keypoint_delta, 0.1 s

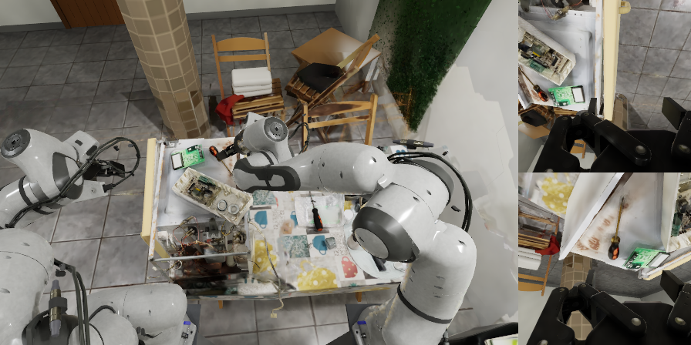R -112 868 695, -44 79 43, -77 -8 -63, 89. L -481 794 524, 8 93 36, -98 14 -14, 89. Camera 1319, -1 83 56, 100 1 0

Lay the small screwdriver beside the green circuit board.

R497501503500499500500499500 L500500500496501499505499500
